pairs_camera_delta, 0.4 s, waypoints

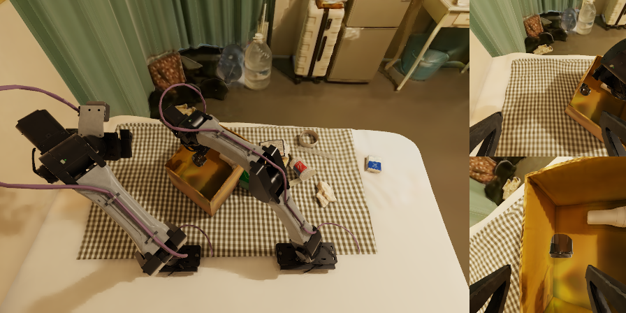R -135 -63 919, -1 0 100, 79 61 1, 70. L -317 -52 638, -3 -34 94, 100 2 4, 90. Camera 935, -2 -56 -83

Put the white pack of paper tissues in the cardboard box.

R: position x=+83 y=-14 z=-10 rotation rx=-5.1 ry=+6.1 rz=+13.6 grip=+1 | L: position x=+0 y=+0 z=+0 rotation rx=+0.0 ry=+0.0 rz=+0.1
